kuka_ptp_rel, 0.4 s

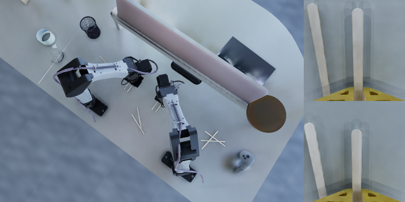R joints 48 120 83 -55 0 48, 254 -29 15, -2 -1 -100, -1 -100 1, 5. L joints -29 100 57 -48 1 -29, 247 175 17, -2 1 -100, 0 -100 -1, 5. Camera 124 -43 964, 9 7 -99, 58 -81 -1

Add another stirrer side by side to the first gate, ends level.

R: PTP_REL {A1 -0.12, A2 -0.55, A3 0.11, A4 -0.35, A5 0.06, A6 -0.11}
R: GRIP(21.5)
L: PTP_REL {A1 -0.07, A2 -0.09, A3 0.46, A4 -0.34, A5 0.00, A6 -0.04}
L: GRIP(22.4)
